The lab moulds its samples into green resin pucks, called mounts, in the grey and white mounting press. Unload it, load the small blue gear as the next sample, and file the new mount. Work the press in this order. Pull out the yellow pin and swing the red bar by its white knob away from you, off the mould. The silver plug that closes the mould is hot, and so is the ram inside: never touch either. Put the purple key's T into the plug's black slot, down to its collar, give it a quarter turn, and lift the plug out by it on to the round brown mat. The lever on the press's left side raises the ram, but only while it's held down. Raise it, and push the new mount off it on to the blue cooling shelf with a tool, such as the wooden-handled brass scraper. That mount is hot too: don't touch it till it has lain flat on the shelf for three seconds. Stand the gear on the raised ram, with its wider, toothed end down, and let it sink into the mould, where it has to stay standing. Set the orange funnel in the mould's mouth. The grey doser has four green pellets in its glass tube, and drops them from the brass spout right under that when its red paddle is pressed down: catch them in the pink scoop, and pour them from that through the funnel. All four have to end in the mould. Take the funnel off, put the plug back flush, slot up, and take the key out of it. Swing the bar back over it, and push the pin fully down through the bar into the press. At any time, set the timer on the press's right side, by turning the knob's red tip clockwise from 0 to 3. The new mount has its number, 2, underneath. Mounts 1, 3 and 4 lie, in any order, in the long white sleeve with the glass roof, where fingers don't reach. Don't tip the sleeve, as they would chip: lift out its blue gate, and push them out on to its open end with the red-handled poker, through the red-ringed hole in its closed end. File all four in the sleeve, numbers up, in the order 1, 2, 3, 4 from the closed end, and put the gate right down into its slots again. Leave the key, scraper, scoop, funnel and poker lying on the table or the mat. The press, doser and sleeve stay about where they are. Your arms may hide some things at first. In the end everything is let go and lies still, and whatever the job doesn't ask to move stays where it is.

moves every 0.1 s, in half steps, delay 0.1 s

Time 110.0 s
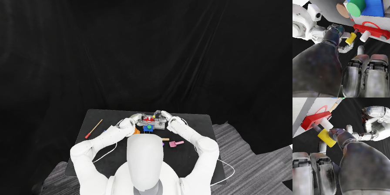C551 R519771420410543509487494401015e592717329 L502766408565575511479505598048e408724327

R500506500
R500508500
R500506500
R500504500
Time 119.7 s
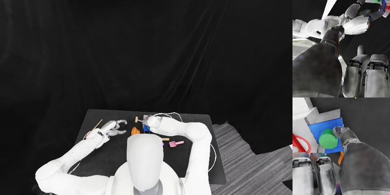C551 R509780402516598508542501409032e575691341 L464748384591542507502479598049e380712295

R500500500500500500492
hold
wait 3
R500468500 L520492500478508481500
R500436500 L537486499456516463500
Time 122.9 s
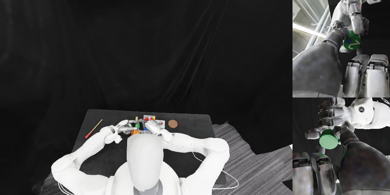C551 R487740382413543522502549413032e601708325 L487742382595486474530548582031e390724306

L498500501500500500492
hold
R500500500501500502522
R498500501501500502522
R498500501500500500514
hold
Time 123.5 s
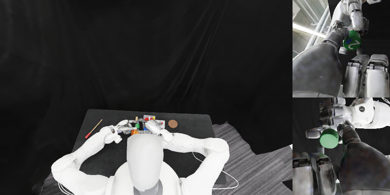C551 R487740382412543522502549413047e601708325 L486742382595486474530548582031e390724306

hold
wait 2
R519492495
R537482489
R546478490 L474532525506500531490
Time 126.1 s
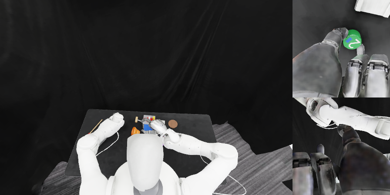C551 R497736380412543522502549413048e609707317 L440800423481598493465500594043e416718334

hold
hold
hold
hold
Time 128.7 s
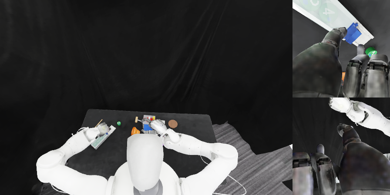C551 R496736380412543522502549413048e609708317 L417790397482592535562484576038e382701304

L500516500
L500506500500500500464e505488514
L500502500500500500464e504484512
L500498503502500499492
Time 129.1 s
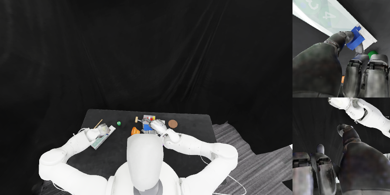C551 R496736380412543522502549413048e609708317 L417792397482592534563484576011e383701306

L501498502502500499493
L501498502500500500493
hold
hold
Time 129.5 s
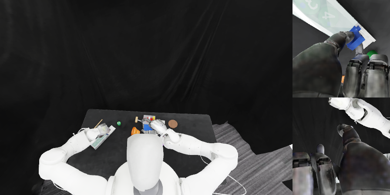C551 R496736380412543522502549413048e609708317 L417792397482592535563483576010e383700307

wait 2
L500494500
L500486500
L499482498
L499482498
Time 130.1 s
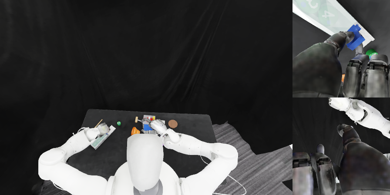C551 R496736380412543522502549413048e609708317 L417790397482592535563483576010e383699306

L498484501
L498484501e500482500
L499490498e500484503
L501496502
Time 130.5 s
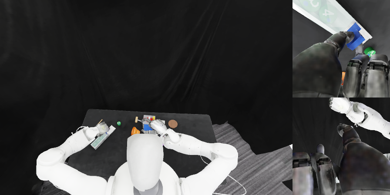C551 R496736380412543522502549413048e609708317 L416787397482592535562484576010e382697305

hold
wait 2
R472520503478486507500 L503476498
R445542507455472514500 L508452497502502496493
R432546507452468516500 L548444484510512480493
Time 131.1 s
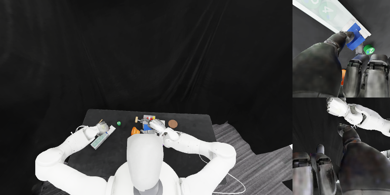C551 R493739381410542511507538408048e606709319 L417783397483592535563483576010e382696304

R432544507452468516500 L587446466516522468493
R434544505451468518500 L598446460516526462493
R434544505451470518500 L599446462518526461493
R435542507454470515500 L602446460518526461493
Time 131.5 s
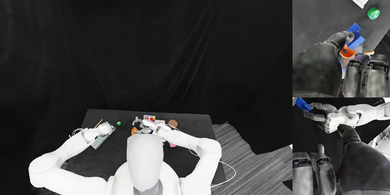C551 R477750382407525472529500404048e590718329 L439769389516587547567455559010e379696298

R439540506457470516500 L602446460518526461493
R464520502476484508500 L602448462518526461493
R488502497494496502500 L604448461518526461493
L560472477509516478493
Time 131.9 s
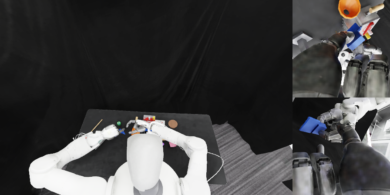C551 R470755383411512456542485410048e578724334 L458759382546572552561432541010e379697297

L514496492502504496493
L500500500
hold
hold
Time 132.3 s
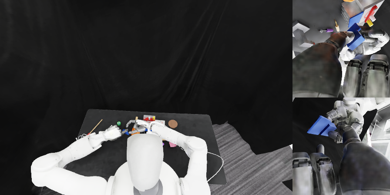C551 R470755383411512456542485410048e578724334 L463757380552568552558428537010e379697299

hold
R481504492503502500500
R465506484503504500500
R463506481
R468504484
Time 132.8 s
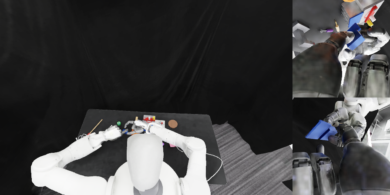C551 R465756381410512458540486410048e576725334 L463757380552568552558428537010e379697299

R481502492500500500467
R495502496500500500467
R500502500502500499488
R500502500502500499491e501510494
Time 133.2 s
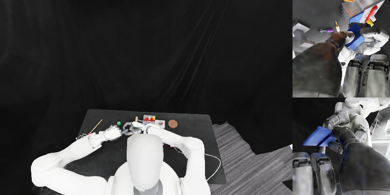C551 R462756380410512458540486410028e575726334 L463757380552568552559428537010e379697299

R500502500500500500491e501510494
R500502500499500498491
hold
hold
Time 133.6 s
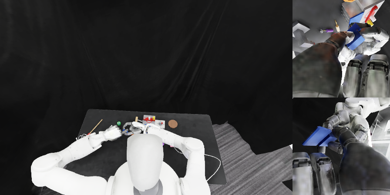C551 R462756380410512458540486409028e575726334 L463757380552568552559428537010e379697299

hold
hold
hold
L500500500500500500523
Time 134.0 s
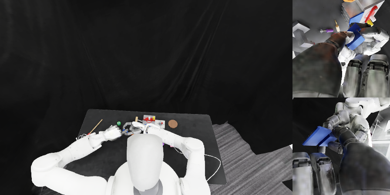C551 R462756380410512458540486409028e575726333 L463757380552568552559428537010e379697299

L500500500500500500523
L500500500500500500516
hold
hold
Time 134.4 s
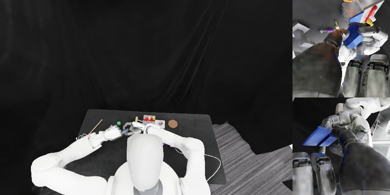C551 R462757380410513458540485410028e575726333 L463757380552568552558428537028e379697297

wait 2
L480474480
L460448460
L459460486495492496500
L468480517491486492500
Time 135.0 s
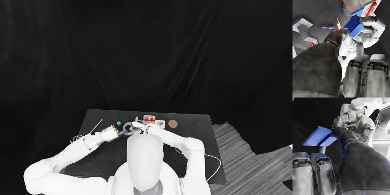C551 R462756380410513458540485410028e575726333 L458750376552568552558428538028e377696291

L473492528490484490500
L473498531488480491500
Re502512493 L465502539485474487500
Re501514492 L455504547482470483500
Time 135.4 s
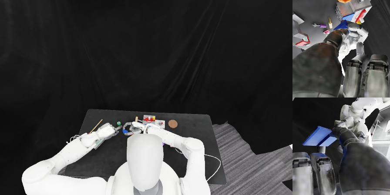C551 R462756380410513458540486409028e575726334 L450748383549569553543427554028e376696289

R483504481511498492490 L434514558476460478500
R464504462527494482490 L417522566471450475500
R457504457530494480490 L406534559469448473500
R457504457530494480490 L400542551470448470500
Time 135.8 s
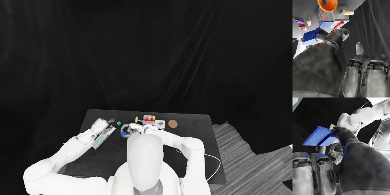C551 R457757374413525458541493409028e574725334 L436752395544570556512434574028e377696290

R456502456530494480490 L396552539470448470500
R456500456529494478490 L397558530471450472500
R457502457529494478490 L398564518472450473500
R456500458530494480490 L399568506472452473500
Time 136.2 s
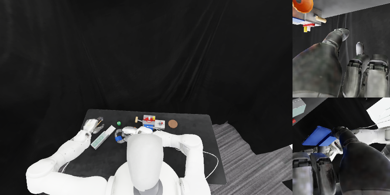C551 R447759364422551463546507412028e570719338 L410764403537574556462457582028e377698293

R454500457530492480490 L402572494475454474505
R454500457530492480490 L405574487476454475505
R454500457531494481490 L406574479476456475500
R452498456531494481490 L410576471478458474500
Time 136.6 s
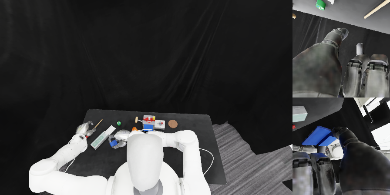C551 R438760354434570473553518417028e562713341 L388780401533577555429482568032e378701294

R471496475517496489490 L418576465481460475500
R490494493 L425576461481462479500
R497494502 L460544478489480488500
R496494501 L494512495
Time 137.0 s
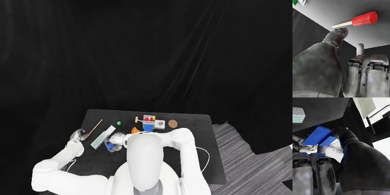C551 R435761351438575477556521420028e558710343 L374794394531579553413500550032e379703295

R496494501
R498496501
hold
hold
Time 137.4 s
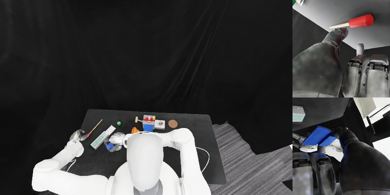C551 R435760351437575477555522420028e558711343 L374794394531579553413500550032e379704296

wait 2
L509518496
L518536494
L516536498
L507528502
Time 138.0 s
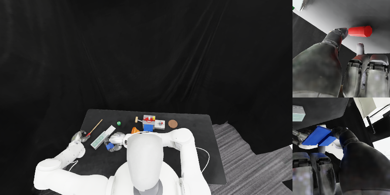C551 R435760351437575477555522419028e558711342 L376799394531579553413501550032e380706298

L502518503
L501512502
L500504500501500502474
L500500500501500502474
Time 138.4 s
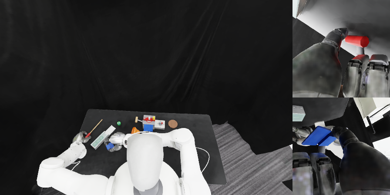C551 R435760351437575477555522419028e558711342 L377802394531579553413501550024e381708300

L500500500500500500492
hold
hold
hold
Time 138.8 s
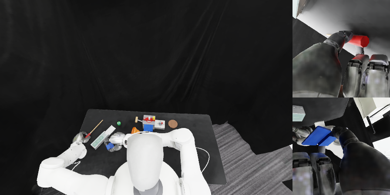C551 R435760351437575477555522419028e558711342 L377802394531579553413500550014e381707299

L500476500
L500454500
L493444478
L489442456500500497490
L481450432500502497490
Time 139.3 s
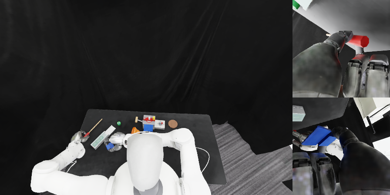C551 R435760351437575477555522419028e558711342 L377793391532579553414501550014e378702292

L478460416499502498490
L478470409498502497490
L478474406499502496490
L479482403499502496490
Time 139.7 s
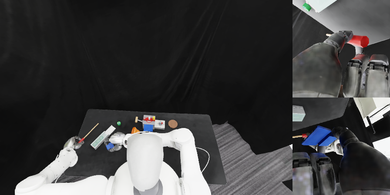C551 R435760351437575477555522419028e558711342 L373785373535578552415503552014e375696273

L477490404498502497490
L477500404498502497490
L479508403499502496490
L480516405499504496490
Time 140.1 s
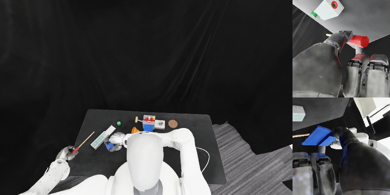C551 R435760351437575477555522419028e558711342 L368784350538578550416507554014e377691257

L481522406
L482532411498502497490e504484492
L480536415e499490506
L487546437498502497490
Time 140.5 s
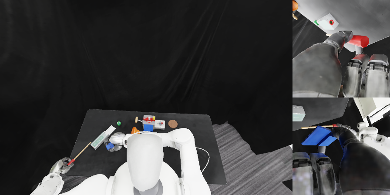C551 R435760351437575477555522419028e558711342 L364789333541577548417509556014e378689252

L491550462
L499528486
L502504499
hold
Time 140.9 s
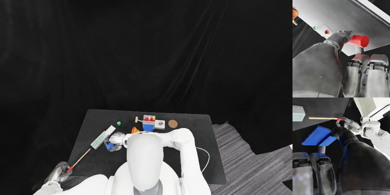C551 R435760351437575477555522419028e558711342 L363796326542577548418511556014e377691256

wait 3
L502508506
L504514512500502500490
L507512515
L507512512
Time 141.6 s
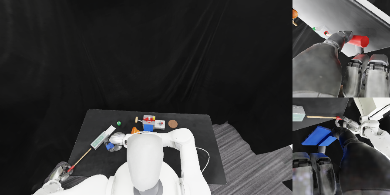C551 R435760351437575477555522419028e558711342 L364798327543577547418511557014e376692258

L506508511
L507502512e503510488
L507498512e504510482
L507498512
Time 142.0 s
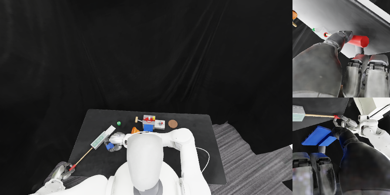C551 R435760351437575477555522419028e558711342 L365799329543577547418511557014e376694259

L507500510
L508500511
L505500506
hold
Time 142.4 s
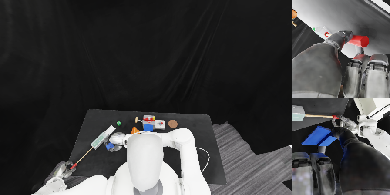C551 R435760351437575477555522419028e560710342 L367799331543577547418511557014e376694258

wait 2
R550490520494504499490 L508500511
R599478540489508498490 L517498522
R616474553489510498490 L521498527
R615474548489510498490 L521500527
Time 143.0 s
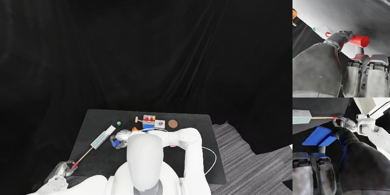C551 R451756358437574475552516416028e573707340 L369799335543577547418511556014e376694260

R618476549487510500490 L521500527
R616474550487510500490 L521500527500502500490
R615474548489510498490 L521500527
R615474548489510498490 L522500529
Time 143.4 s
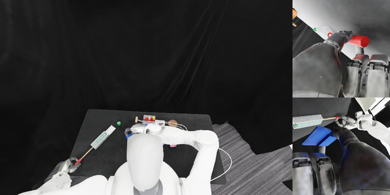C551 R473752367436572473547509412028e590703334 L373799340543577547419511557014e376695262

R615474548489510498490 L521500527
R616474547489510498490 L521498527
R566484527493506500490e529478475 L521498527
R516496508e505486496 L522500529
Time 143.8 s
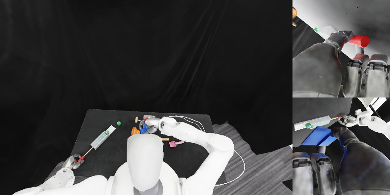C551 R496747376435570472541501409028e603698325 L377799346543577547419511557014e375696266

L522500529
L521498527
L521498527
L521500527
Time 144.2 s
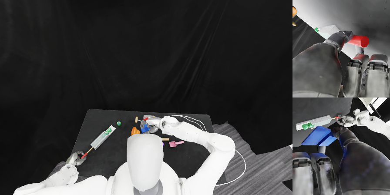C551 R497747376435570472540500408028e603697325 L382799352543577547419511557014e375697270

L519500525
L517500522
L515500519
L512500516
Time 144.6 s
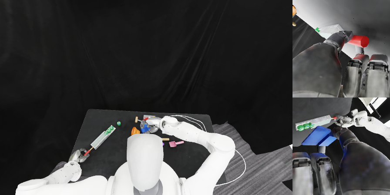C551 R497746376434570472540500408028e603697325 L386799356543577547419511557014e375697273

L507498510
hold
hold
hold
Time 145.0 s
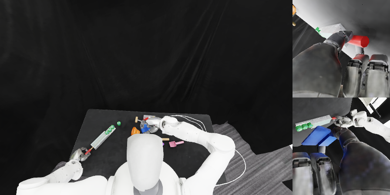C551 R497746376434570472540500408028e603697325 L387799358543577547419511557014e375697274

hold
L478500471
L458502444
L447502434
L450502435
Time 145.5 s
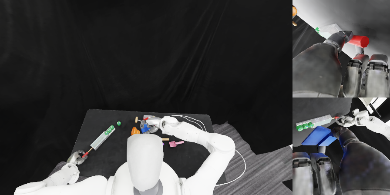C551 R497746376434570472540500408028e603697325 L380799349543577547419511557014e375696268

L449502433
L449502433
L450502435
L451500436
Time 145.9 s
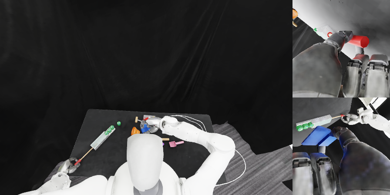C551 R497746376434570472540500408028e603697325 L369799335543577547419510558014e376695260

L455500441
L460500445500502500490
L505490471504512505490
L549480495506520508490e509490468
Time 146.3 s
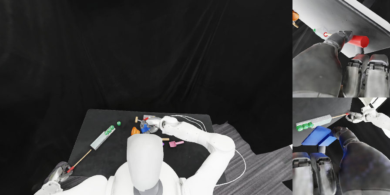C551 R497746376434570472540500408028e603697325 L364798325544577546421509561014e377694256

L559484518506526508490e505496486
L553492533506528508490
L550502542506528508490
L545508546505526506490
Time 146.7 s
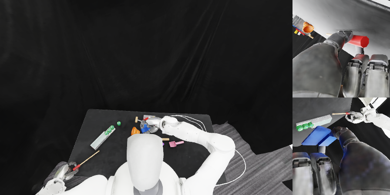C551 R497746376434570472540500408028e603697325 L375796330548578541433502574014e377693256

L529518535501516504490
L517526525500508503490
L507522512
L504514505
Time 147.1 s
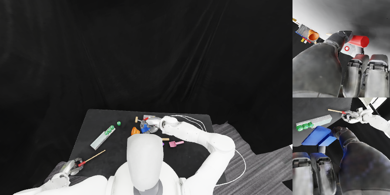C551 R497746376434570472540500408028e603697325 L381801336550579536442500581014e375696265

L500506500500498500521e500508497
L498500501500500500521e502506486
L498500501500500500516
hold
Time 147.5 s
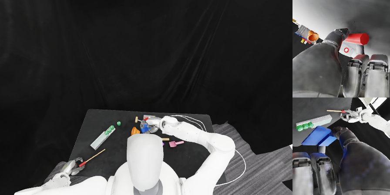C551 R497746376434570472540500408028e603697325 L381802336550579536441500581029e375697266

hold
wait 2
L507480525491506512500
L516460551483512523500
L522452561484510525500
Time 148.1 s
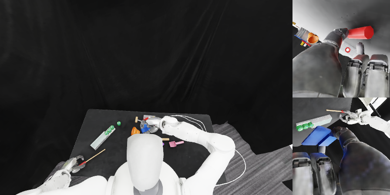C551 R497746376434570472540500408028e603697325 L383799341546583531444500583030e375696263

L530454565487508520500
L544464577491504512507
L553474586496498505507
L559480591498498504507
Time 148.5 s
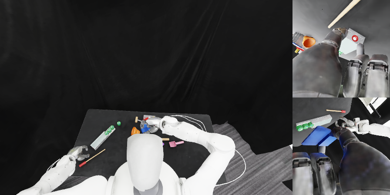C551 R497746376434570472540500408028e603697325 L390790356536591522447500585034e376695264

L560486588
L563488593498498504500
L564490597496498505500
L566496600497498502505
